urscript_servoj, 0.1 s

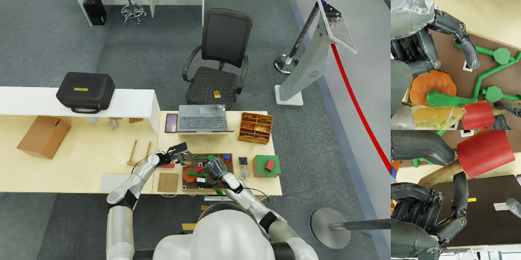R joints -33 -7 46 -78 55 -4 10, 424 -6 168, 36 53 -77, 76 31 57, 11, tips 29 115 122, 18 133 131, 2 107 74, -20 110 78, -39 109 74. L joints -65 19 -69 -56 45 -27 11, 452 65 209, -52 -78 -36, -78 26 57, 47, tips 55 -105 119, 61 -159 129, 28 -105 68, 7 -114 72, -12 -119 68. Camera 79 48 1291, 46 -1 -89, -4 -100 -1
servoj([-0.5685, -0.1282, 0.8103, -1.3681, 0.9625, -0.0737, 0.1734]) # right
rq_move(225) # right
set_thumb([0.029, 0.115, 0.122]) # right
set_index([0.018, 0.133, 0.131]) # right
set_middle([0.002, 0.107, 0.074]) # right
set_ring([-0.020, 0.110, 0.078]) # right
set_little([-0.039, 0.109, 0.074]) # right
servoj([-1.1419, 0.3251, -1.1973, -0.9713, 0.7825, -0.4796, 0.1947]) # left
rq_move(130) # left
set_thumb([0.055, -0.105, 0.119]) # left
set_index([0.061, -0.159, 0.129]) # left
set_middle([0.028, -0.105, 0.068]) # left
set_ring([0.007, -0.114, 0.072]) # left
set_little([-0.012, -0.119, 0.068]) # left

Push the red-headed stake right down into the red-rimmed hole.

servoj([-0.5274, -0.1278, 0.7450, -1.3250, 0.8492, -0.1320, 0.1127]) # right
rq_move(255) # right
servoj([-1.0978, 0.2749, -1.2123, -1.0018, 0.6521, -0.3334, 0.0705]) # left
rq_move(116) # left
set_thumb([0.055, -0.106, 0.119]) # left
